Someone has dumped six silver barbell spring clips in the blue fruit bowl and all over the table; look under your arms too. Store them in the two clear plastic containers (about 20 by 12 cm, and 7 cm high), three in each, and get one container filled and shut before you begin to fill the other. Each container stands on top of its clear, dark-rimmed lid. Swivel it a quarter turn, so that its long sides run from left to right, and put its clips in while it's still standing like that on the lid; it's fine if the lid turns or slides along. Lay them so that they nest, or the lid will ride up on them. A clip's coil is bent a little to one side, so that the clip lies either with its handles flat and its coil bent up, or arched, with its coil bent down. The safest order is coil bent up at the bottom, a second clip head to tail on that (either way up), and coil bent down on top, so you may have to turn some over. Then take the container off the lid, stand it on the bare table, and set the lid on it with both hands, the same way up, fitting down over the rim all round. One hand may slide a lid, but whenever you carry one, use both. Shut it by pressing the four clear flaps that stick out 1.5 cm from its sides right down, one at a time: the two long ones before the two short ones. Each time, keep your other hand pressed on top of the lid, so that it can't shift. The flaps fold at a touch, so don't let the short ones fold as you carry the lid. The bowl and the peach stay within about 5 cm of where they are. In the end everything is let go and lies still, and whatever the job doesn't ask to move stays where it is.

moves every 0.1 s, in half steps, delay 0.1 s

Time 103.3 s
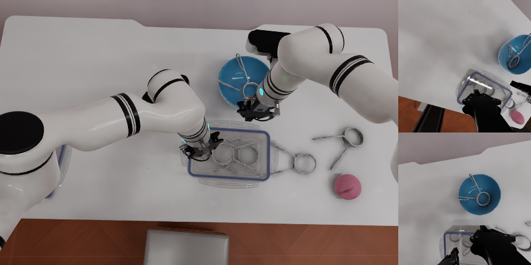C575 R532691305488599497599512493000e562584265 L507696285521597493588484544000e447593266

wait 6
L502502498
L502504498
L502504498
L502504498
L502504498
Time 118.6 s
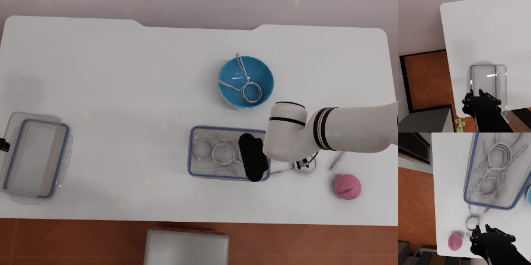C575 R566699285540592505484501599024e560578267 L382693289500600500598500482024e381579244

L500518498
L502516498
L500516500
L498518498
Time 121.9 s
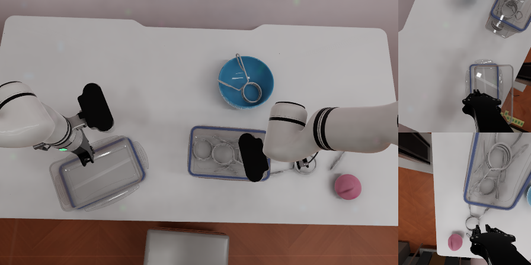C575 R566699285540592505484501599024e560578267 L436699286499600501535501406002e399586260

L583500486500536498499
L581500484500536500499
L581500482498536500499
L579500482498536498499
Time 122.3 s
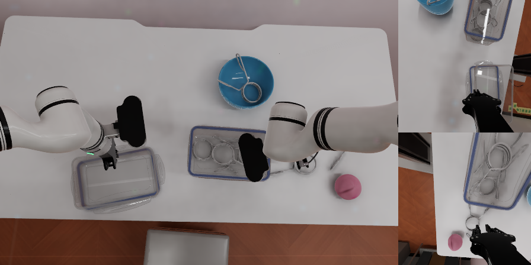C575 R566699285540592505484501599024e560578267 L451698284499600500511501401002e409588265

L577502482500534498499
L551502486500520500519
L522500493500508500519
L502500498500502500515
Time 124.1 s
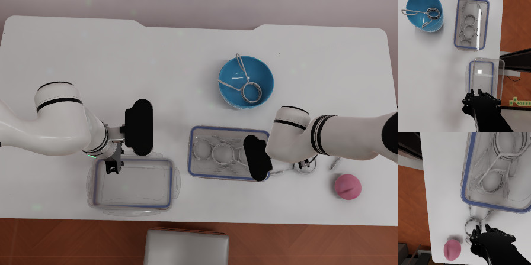C575 R571708286540592506484501599024e560586265 L452687280500600500505500400021e405580265

R506514500500498500486 L370482492500460502500
R506508500500500498486 L372482494502460500500
R502504500500500498480 L372482494502460500505
R500500498500500500488 L370482492500460502505
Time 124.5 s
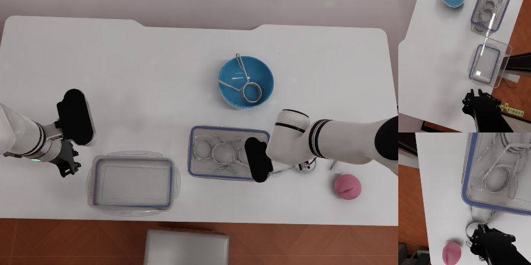C575 R571711286540591506484501599009e560589264 L427683279501600500531500405021e388573254

R502500498500500500494 L370482492500460502500
R504498502500500500494 L368482494500460502500
R514476503500500500494 L416490496500474502500
R522452501 L468496500500490502500
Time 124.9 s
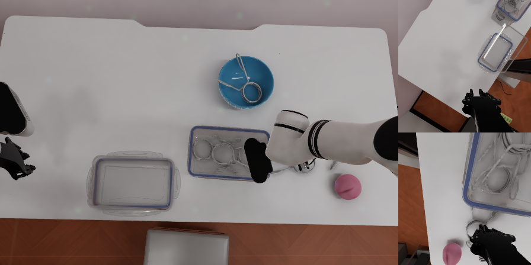C575 R571711285540592505484501599006e561588264 L404680277500600499554500416025e378566242

R524426507 L504498502
R520414509
R512444511
R508478508
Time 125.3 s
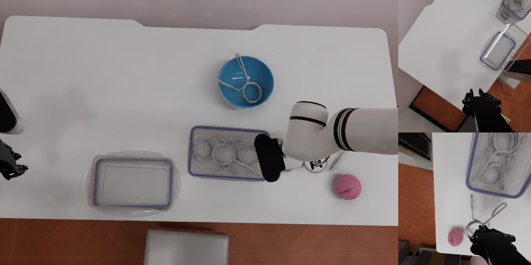C575 R575698285540592505484501599006e566577266 L402679277500600499555500417025e377565241

hold
hold
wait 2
R492444500508516504494
R484392497513530511494
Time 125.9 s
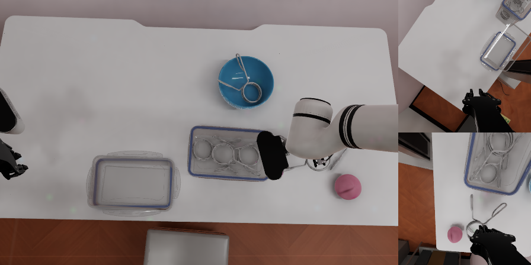C575 R575695285539592505486500599006e567573266 L402679277500600499555500417025e377565241

R482366509515538513494
R482368505515542515494
R446412497517552519494
R418454492517560521494
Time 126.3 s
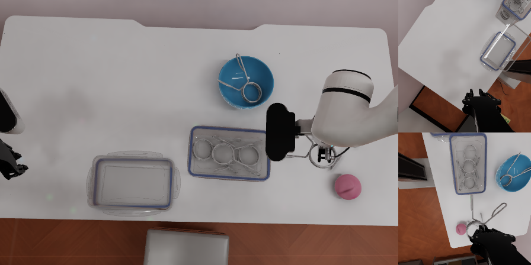C575 R568672284531595504516490598006e574555263 L402679277500600499555500417025e377565241

R393486485513558523494
R391496483511558523494e488512507
R387502478509558524494e488520509
R393506477505558524494
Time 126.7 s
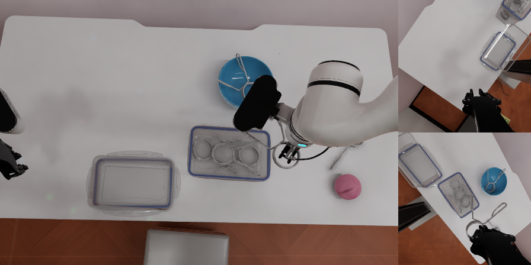C575 R547668281516599504561487578006e572552263 L402679277500600499555500417025e377565241

R391504479503558524494
R385502480501558526494
R385502478497558526494
R387502478495560526494
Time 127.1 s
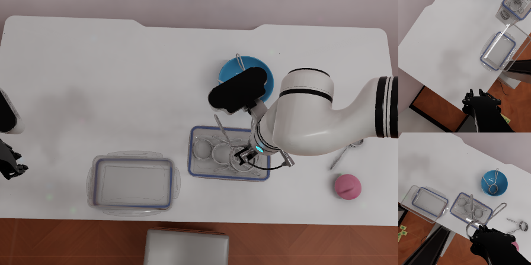C575 R525668278500600502590499543006e568555265 L402679277500600499555500417025e377565241

R385502480493560524494
R387502480491558524494e473536511
R385502478487558523494e473540511
R391506477485558523494
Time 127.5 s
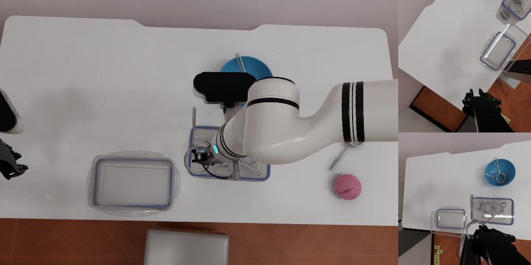C575 R502668274483599500598517497006e562559267 L402679277500600499555500417025e377565241

R387504476483556523494
R385500476481554523494
R385500478477556523494
R385502476475556523494
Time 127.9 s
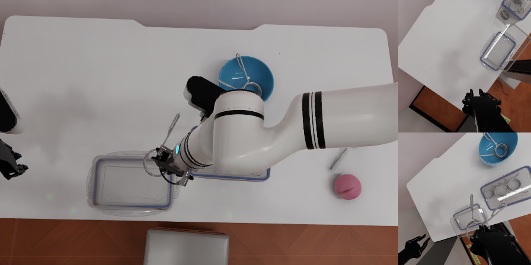C575 R480668270467594498583528452006e555566269 L402679277500600499555500417025e377565241

R385504476473554521494
R385504474471552521494e454558494
R399532477469552519494e463580486
R419566476465552518494
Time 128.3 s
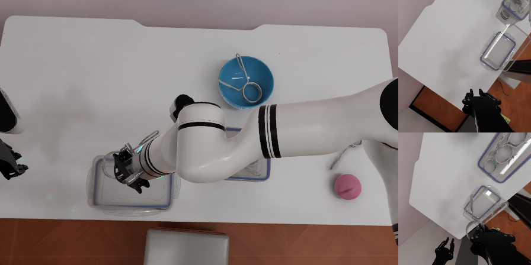C575 R457669268452588497550525417006e546576268 L402679277500600499555500417025e377565241

R443592479467544514494
R459604482471536513494
R479594485482522507494
R489578483492508504494
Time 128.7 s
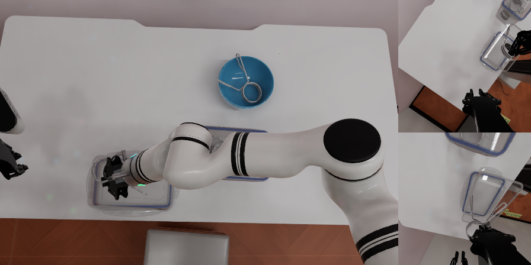C575 R447687266443582496522510403006e542594262 L402679277500600499555500417025e377565241

R492568490
R496568490
R494552490
R494534490
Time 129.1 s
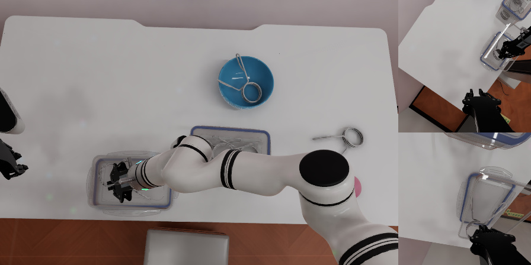C575 R447701265443582496521509403006e538604255 L402679277500600499555500417025e377565241

R494514492498500500514
R498504496498500500511
R498498498500500500509
hold
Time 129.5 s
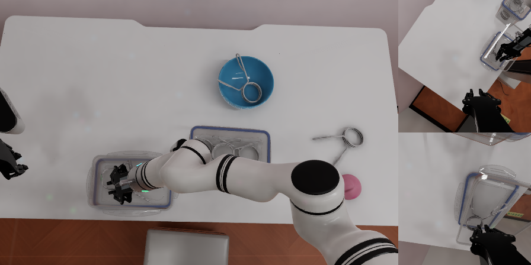C575 R447704265443582495520508402016e536607253 L402679277500600499555500417025e377565241

hold
hold
hold
hold
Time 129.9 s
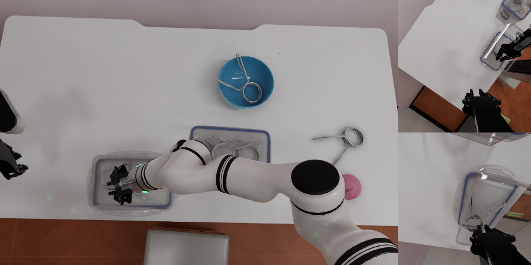C575 R447704264443582495520508402016e537606253 L402679277500600499555500417025e377565241

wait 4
R508476500
R520450501
R535430522504502500500
R546422538504504498500
R573450566506510494500
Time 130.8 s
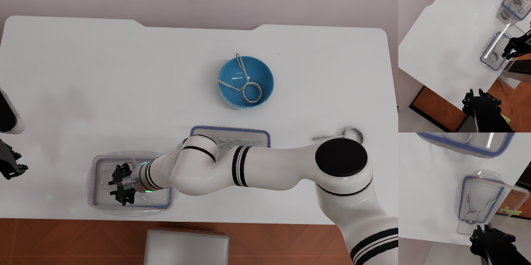C575 R451693265442582495518507402016e544599259 L402679277500600499555500417025e377565241

R598482585506518492500
R612502590506522492500
R608502587506522492500
R606500585506522492500
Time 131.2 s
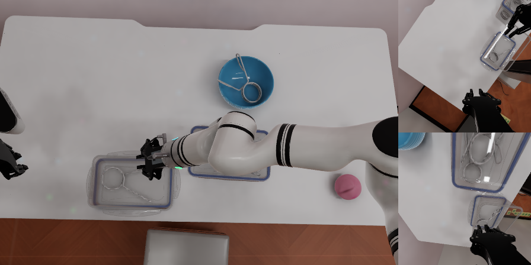C575 R469689280446584505507511401016e558592263 L402679277500600499555500417025e377565241

R606498585506522494500
R608500585504524494500
R608500585504524496500
R608498583506524496500e551504478
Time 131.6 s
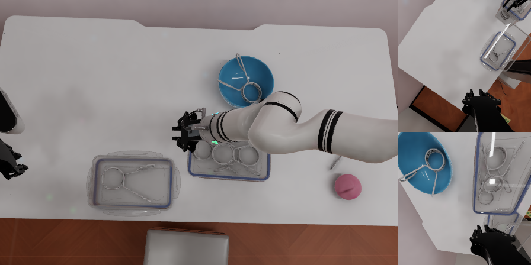C575 R489688297451586517493515401016e569589261 L402679277500600499555500417025e377565241

R608500583504526496500
R608502581504522494500
R608502579504524496500
R606500577506524498500
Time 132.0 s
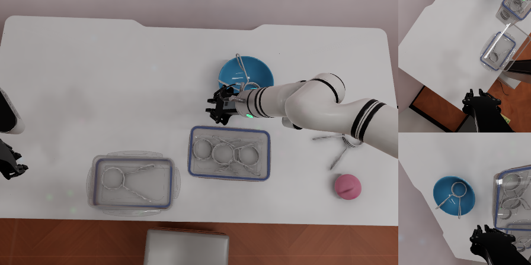C575 R510688315457586528479520404016e577589258 L402679277500600499555500417025e377565241

R606502577506524498500
R564502545502516500500
R518504509498506500500
R494504494
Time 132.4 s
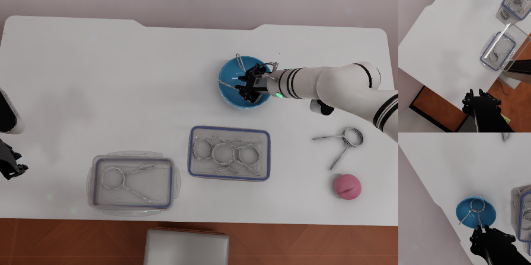C575 R527688327462585536467524409016e580590256 L402679277500600499555500417025e377565241

R496502498
R498502496
R496502496
hold
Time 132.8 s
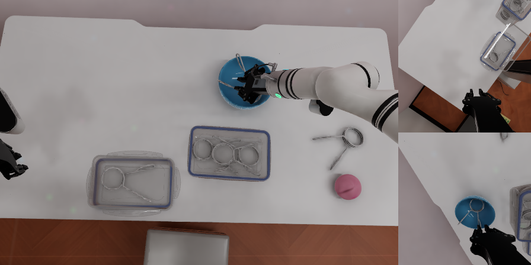C575 R527688327462585536467524409016e579590256 L402679277500600499555500417025e377565241

hold
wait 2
R492520508
R483540517
R469548517
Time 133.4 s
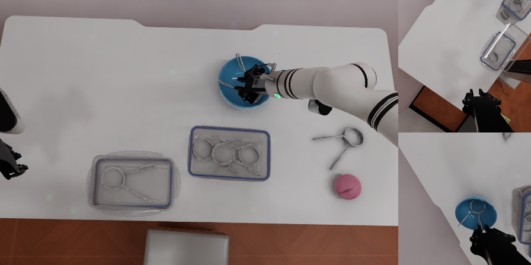C575 R527691328463586536468525409016e577592256 L402679277500600499555500417025e377565241

R465548514496500504500
R472536509
R474526503
R482512501500500502483
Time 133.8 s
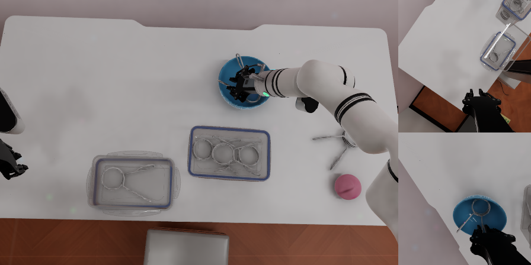C575 R523699331462586535468523408016e564599258 L402679277500600499555500417025e377565241

R490504500500502502483
R498500500500500502493
R502500500
hold
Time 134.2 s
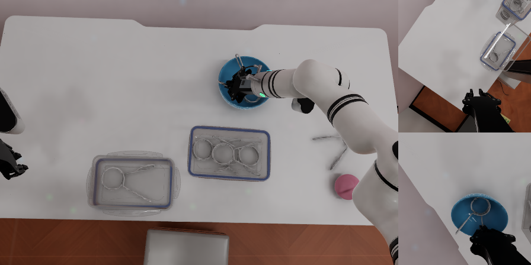C575 R521700331462585535468523408004e561600258 L402679277500600499555500417025e377565241

hold
hold
hold
R502476496
R506452494
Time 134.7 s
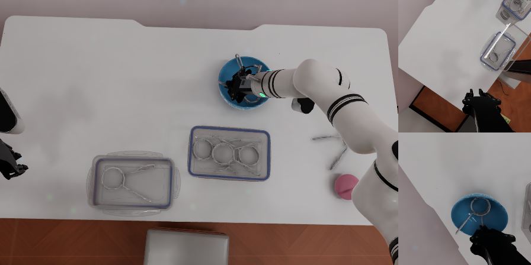C575 R520699331461586534467522408004e563599258 L402679277500600499555500417025e377565241

R520426501
R526412507
R518440509
R515476511
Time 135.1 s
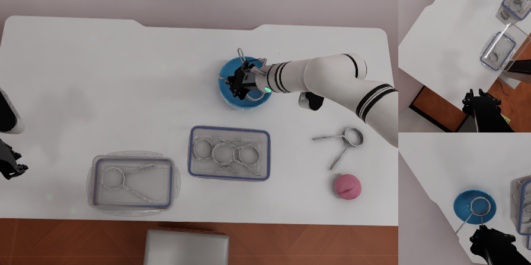C575 R521686329461585534467521408004e574591258 L402679277500600499555500417025e377565241

R508498502
hold
R504498502
R504498502
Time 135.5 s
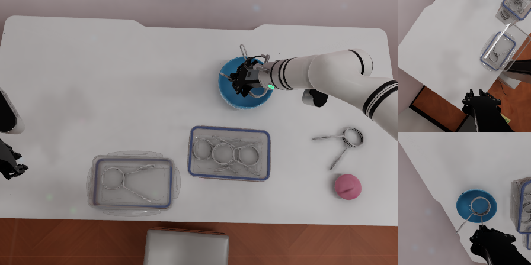C575 R522685330461585534468522408004e576589258 L402679277500600499555500417025e377565241

hold
hold
hold
R481498479498494498496
R460498456494488498496
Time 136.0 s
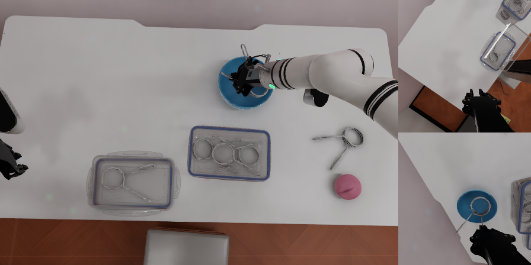C575 R522685329461586534468522408004e576589259 L402679277500600499555500417025e377565241

R446494447494484498496
R464496464496488498496
R464496462496488498496
R458496452494486498496
